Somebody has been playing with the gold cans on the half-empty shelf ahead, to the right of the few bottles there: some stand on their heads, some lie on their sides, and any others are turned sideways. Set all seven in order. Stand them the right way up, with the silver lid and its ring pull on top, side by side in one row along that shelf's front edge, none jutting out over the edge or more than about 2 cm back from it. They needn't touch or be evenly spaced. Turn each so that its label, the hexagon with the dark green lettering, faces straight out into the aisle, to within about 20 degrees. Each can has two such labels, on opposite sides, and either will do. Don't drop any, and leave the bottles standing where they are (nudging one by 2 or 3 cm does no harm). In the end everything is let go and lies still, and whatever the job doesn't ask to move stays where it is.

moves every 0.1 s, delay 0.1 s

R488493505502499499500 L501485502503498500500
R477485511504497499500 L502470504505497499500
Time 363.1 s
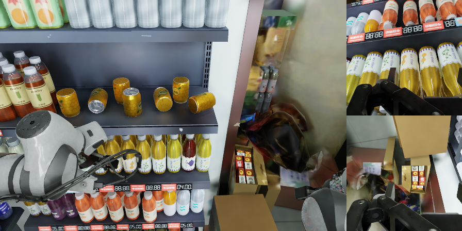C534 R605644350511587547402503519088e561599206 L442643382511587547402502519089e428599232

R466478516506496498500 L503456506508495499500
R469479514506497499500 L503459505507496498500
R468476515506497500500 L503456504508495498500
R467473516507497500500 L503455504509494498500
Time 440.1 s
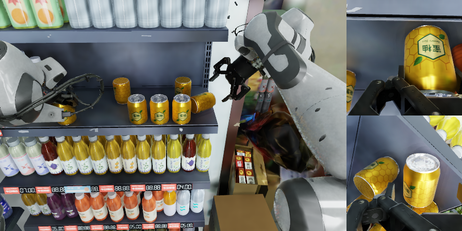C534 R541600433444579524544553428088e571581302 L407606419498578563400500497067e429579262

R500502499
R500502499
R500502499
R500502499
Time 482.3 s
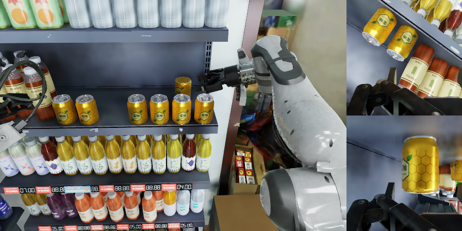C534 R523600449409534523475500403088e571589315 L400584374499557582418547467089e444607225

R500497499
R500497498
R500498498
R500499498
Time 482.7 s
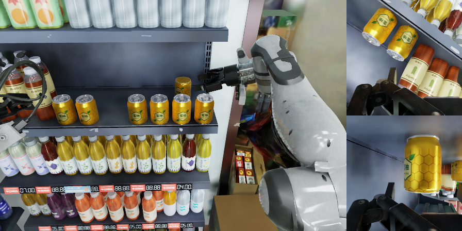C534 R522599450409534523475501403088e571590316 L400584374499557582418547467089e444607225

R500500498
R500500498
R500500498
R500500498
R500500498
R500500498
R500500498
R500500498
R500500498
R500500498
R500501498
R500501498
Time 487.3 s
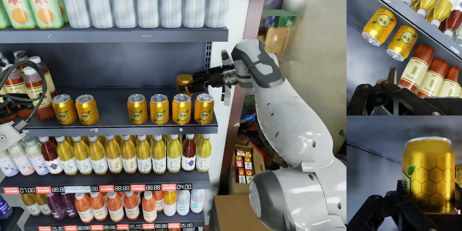C534 R510602452409535524475501403065e567592317 L400585374499557582418547467089e444607225

R502493496
R500495497
R499497497
R499498498
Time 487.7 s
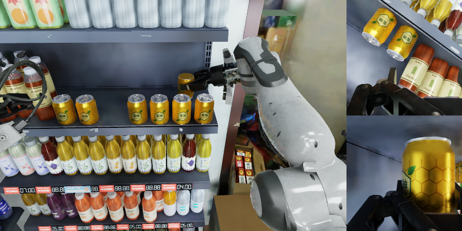C534 R511601452409535523475500403065e567591317 L400585374499557582418547467089e444607225

R499498498
R499498498
R499499498
hold
hold
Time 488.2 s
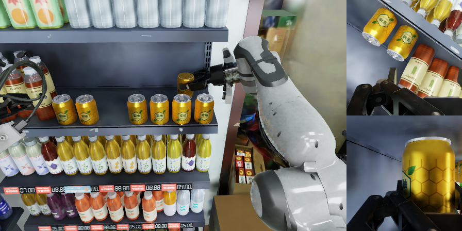C534 R510600452409534523475500403065e567591317 L400585374499557582418547467089e444607225

hold
hold
hold
hold
hold
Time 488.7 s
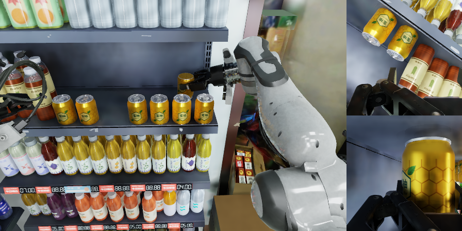C534 R510600451409534523475499403065e568591317 L400585374499557582418547467089e444607225

hold
hold
hold
hold
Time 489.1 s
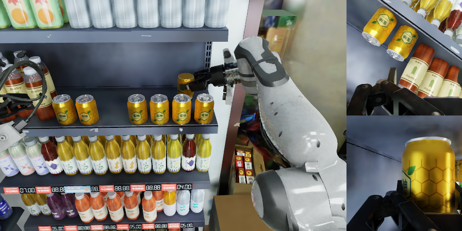C534 R510600451409534523475499403065e568591316 L400585374499557582418547467089e444607225

R502487494499500502490 L510499500502504502500
R505475486497500504490 L521498499504509503500
R507463479494500505490 L530497499506513504500
R507469480494500505490 L526498499505511503500
R506468475493500506490 L527498498506512504500
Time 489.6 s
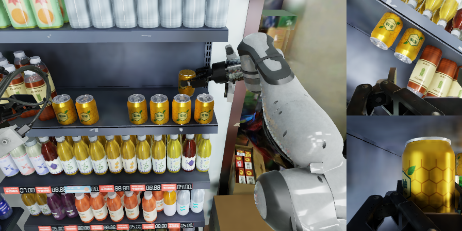C534 R512594449408532523474497403065e568589314 L405584374504554584414545475089e442609224

R504469472492500507490 L527498498506512504500
R503466468491500508490 L530497498507514505500
R502474473492500506490 L523498499506511504500
R501474469492500507490 L523498499506512504500
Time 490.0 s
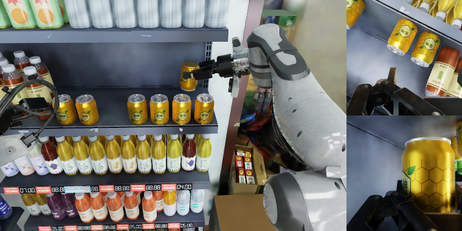C534 R513584442407528523473490404065e570585309 L413583374512550586410541488089e437613221

R498474466491501509490 L524498499507513504500
R496472461490502510490 L527497499507514505500
R497479469492502508490 L522498499506511504500
R492483467493504509490 L523498498506511504500
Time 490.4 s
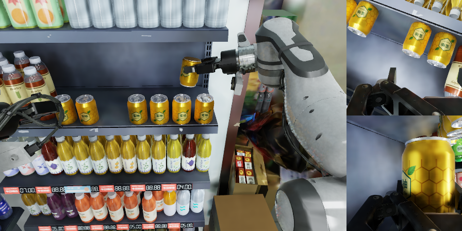C534 R513577435405524522473483405065e571581302 L419583375519546587407538500089e431617220

R486487465492506511490 L524497498506512504500
R480488460491508513490 L527497498507514505500
R484492467493506511490 L520497499506511504500
R482495465493506510490 L522497499506512504500
